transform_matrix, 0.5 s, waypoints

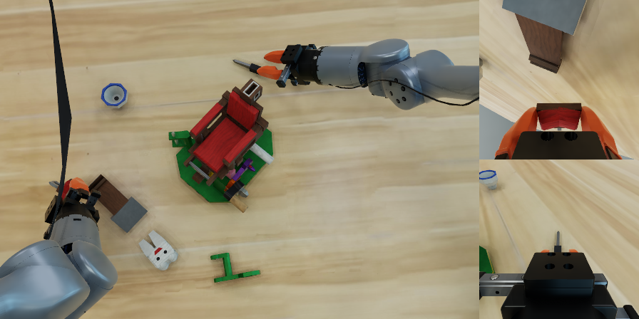R 548 -80 37, 42 70 -58, 86 -51 0, 26. L 314 272 66, 61 33 -72, -74 57 -36, 43. Camera 138 1 756, 30 -2 -95, -8 -100 0
right matrix: 0.301 0.858 0.416 0.548 0.496 -0.514 0.700 -0.080 0.815 -0.004 -0.580 0.037; gripper: 0.026
left matrix: -0.289 -0.737 0.611 0.314 -0.750 0.571 0.334 0.272 -0.595 -0.362 -0.718 0.066; gripper: 0.043

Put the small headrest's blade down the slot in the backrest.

right matrix: 0.300 0.858 0.417 0.548 0.496 -0.514 0.700 -0.080 0.815 -0.003 -0.580 0.037
left matrix: -0.057 -0.743 0.667 0.338 -0.988 0.137 0.068 0.189 -0.142 -0.655 -0.742 0.133; gripper: 0.030
